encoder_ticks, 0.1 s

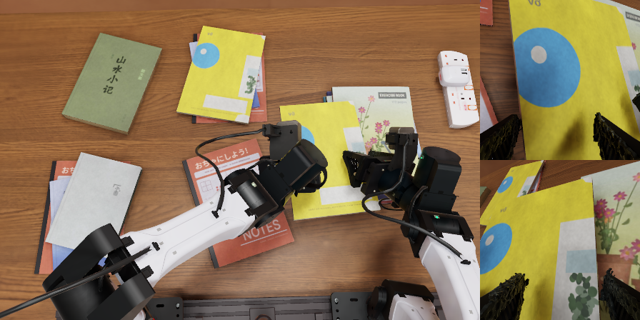R joints -10 61 23 -7 -30 6, 296 -217 123, 72 38 -58, 15 -90 -40, 58. L joints -56 96 62 -15 -13 -52, 283 -89 129, 53 -40 -75, -10 -91 41, 58. Camera 32 35 897, 32 -1 -95, -3 -100 0
1939,2742,2314,1972,1704,2111,58,1414,3145,2751,1872,1906,1460,58

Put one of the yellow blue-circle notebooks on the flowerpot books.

1821,2837,2407,1925,1499,1961,58,1380,3245,2921,1853,1911,1438,58
